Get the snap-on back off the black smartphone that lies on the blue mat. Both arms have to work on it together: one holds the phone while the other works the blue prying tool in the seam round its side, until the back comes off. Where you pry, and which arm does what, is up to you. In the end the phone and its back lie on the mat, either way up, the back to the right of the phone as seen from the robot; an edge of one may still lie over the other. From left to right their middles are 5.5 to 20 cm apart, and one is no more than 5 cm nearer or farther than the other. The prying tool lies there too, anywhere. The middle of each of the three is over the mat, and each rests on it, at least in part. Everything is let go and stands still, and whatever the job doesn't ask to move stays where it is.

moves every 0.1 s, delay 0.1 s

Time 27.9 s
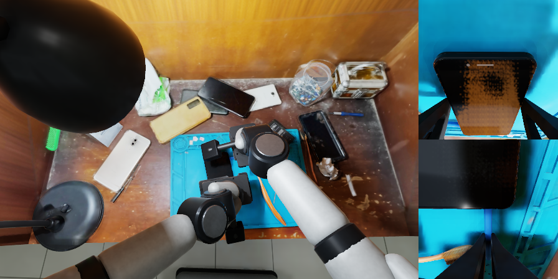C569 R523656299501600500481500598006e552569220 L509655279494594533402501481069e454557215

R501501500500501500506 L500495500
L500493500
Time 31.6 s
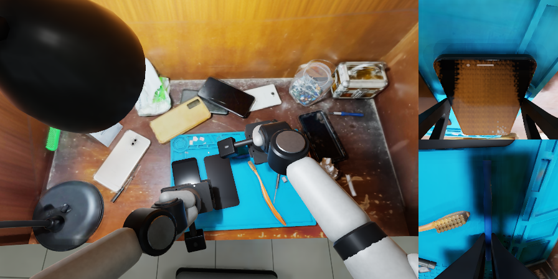C569 R534656301504600501481500598006e557569221 L487654274494594533402501480069e442551209

R502498502 L499504500
R501498502 L501503500
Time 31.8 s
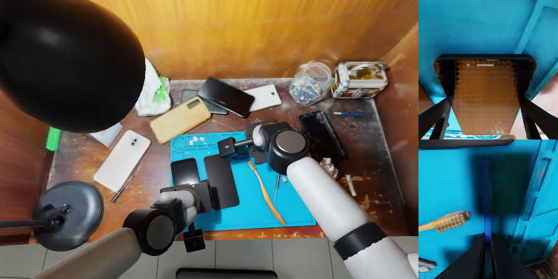C569 R534656301504600501481500598006e557569221 L487655274494594533402501480069e442551209

R502498501 L501503500
R502498501 L501503500
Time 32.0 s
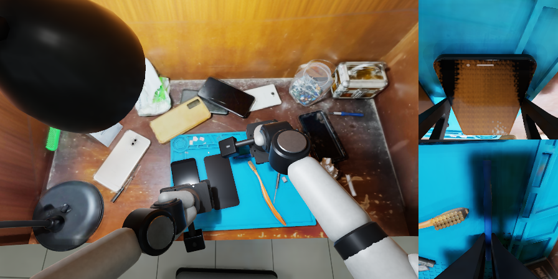C569 R534656301504600501482500598006e557569221 L487655274494594533402501480069e442551209

R500497502 L501502500
R500498501 L501502499
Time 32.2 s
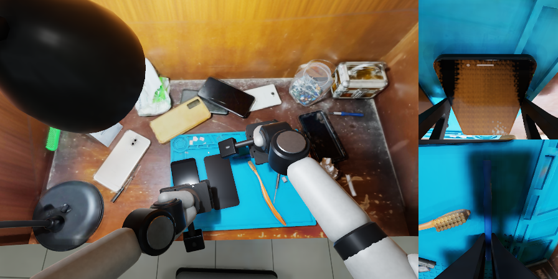C569 R534657301504600500481500598006e557569221 L486655274494594533402501480069e442551209

hold
hold
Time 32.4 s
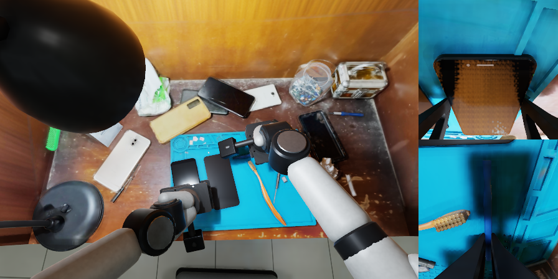C569 R534656301504600500481500598006e557569221 L486656274494594533402501480069e442551209

hold
hold
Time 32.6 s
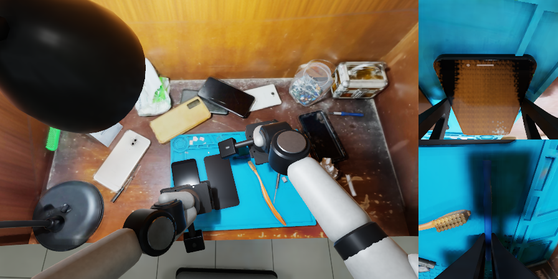C569 R534657301504600500481500598006e557569221 L487656274494594533402501481069e442551209

hold
hold
hold
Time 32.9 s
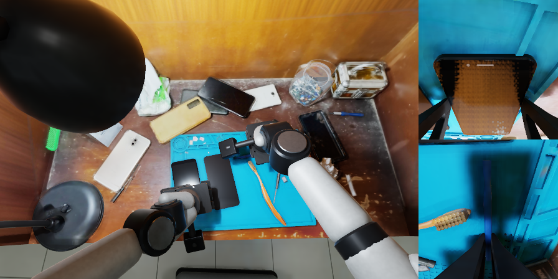C569 R534656301504600500481500598006e557569221 L487656274494594533402501481069e442551209

R500500501500500500514 L500499500500500500514
R500499501500500500514 L500499500500500500513
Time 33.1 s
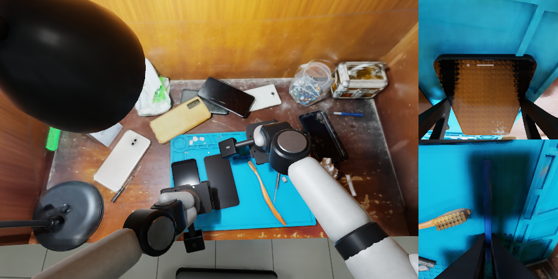C569 R534656301504600500481500598008e557568221 L487656274494594533402501481070e442551209

R500498500500500500510 L500498500500500500510
R500498499 L500497500
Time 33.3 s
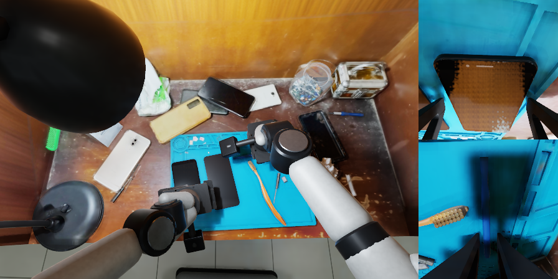C569 R534656301504600501481500598018e557568221 L487656274494594533402501481080e442551209

R500489500 L499490499
R502481501 L499483498
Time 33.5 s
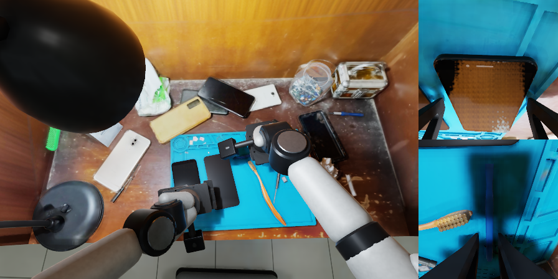C569 R534656301504600500480501598019e558568221 L487655274495594533402501481080e442551209

R504469498 L496470494
R507462492 L491462490
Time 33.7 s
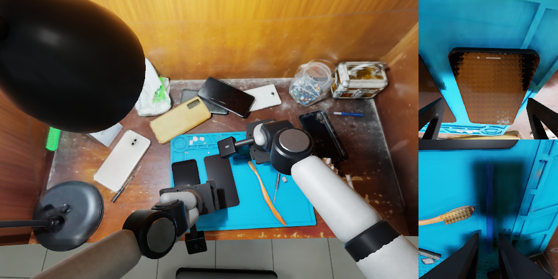C569 R533652300503600501480500598019e562566220 L488651273496594533402502482080e441548208

R511465489 L489466486
R514471489 L489472485
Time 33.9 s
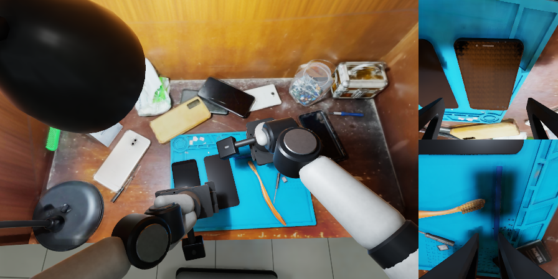C569 R533644298503600501479500598019e568563219 L488644271496594533402502482080e438543205

R510486492 L491486489
R505496498 L494496496
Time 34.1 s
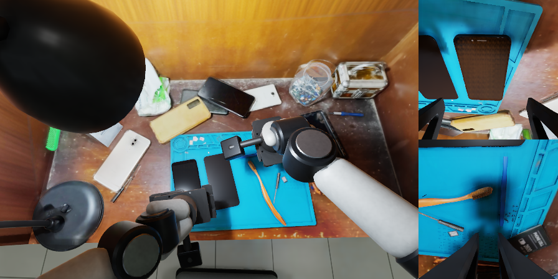C569 R535639295503600501480499598019e574560219 L486639268495594533402501482080e436539203

R502500500 L497499499
L497500499
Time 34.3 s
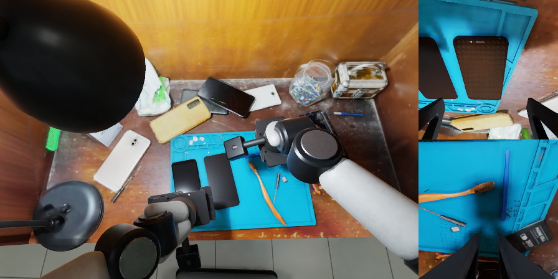C569 R536639295504600501480499598019e575560218 L486639268495594533402501482080e436539202

L497500499
L497500499
L497499499
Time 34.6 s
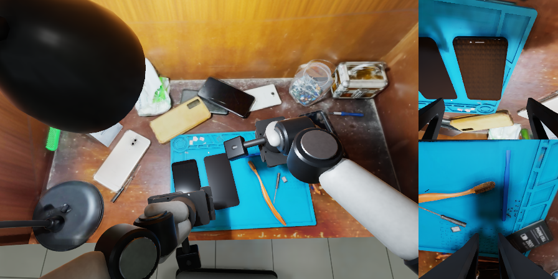C569 R537639295504600501480500598019e575560218 L486639268495594533402501482080e436539202

L498500500
L499499500
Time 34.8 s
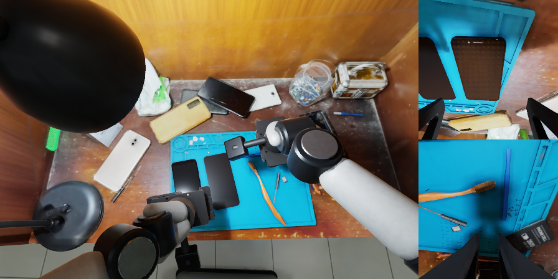C569 R537639295504600501481500598019e575560218 L485639267495594532402501482080e436538202

hold
hold
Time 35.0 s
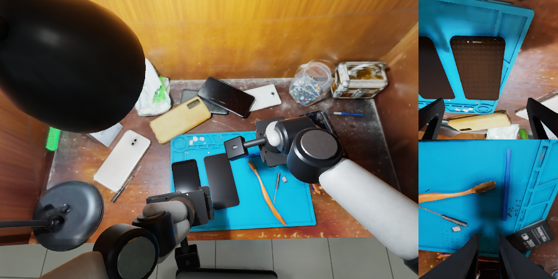C569 R537639295504600501481500598019e575560218 L485639268495594532402501481080e436538202

hold
hold
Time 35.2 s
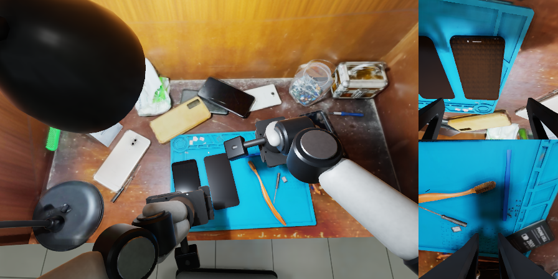C569 R537639295504600501481500598019e575560218 L485639268495594533402501481080e436538202

hold
hold
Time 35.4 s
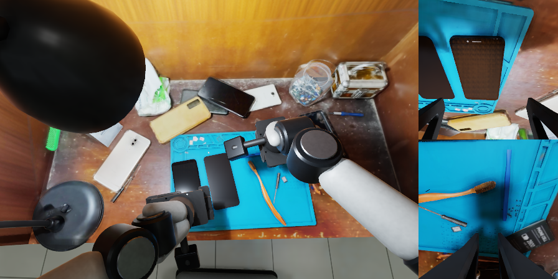C569 R537639295504600501481500598019e575560218 L485639268495594532402501481080e436538202

hold
hold
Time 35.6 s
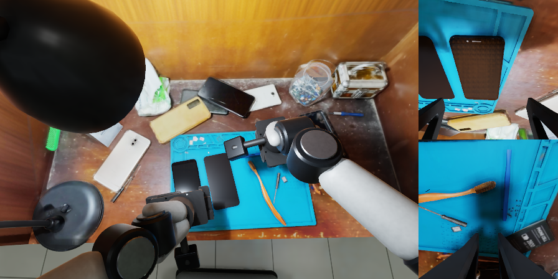C569 R537639295504600501481500598019e575560218 L485639268495594532402501481080e436538202

hold
hold
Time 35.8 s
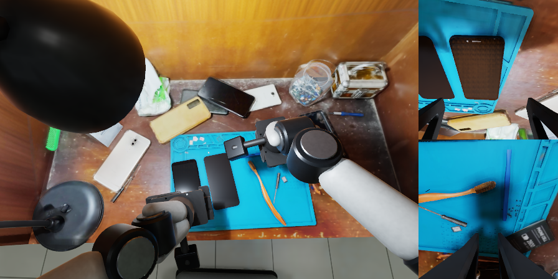C569 R537639295504600501481500598019e575560218 L485639268494594532402501481080e436538202

hold
hold
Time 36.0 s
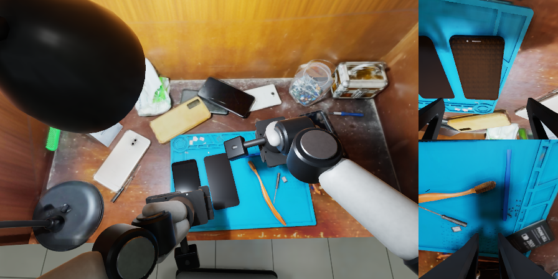C569 R537639295504600501481500598019e575560218 L485639268494594532402501481080e436538202

done
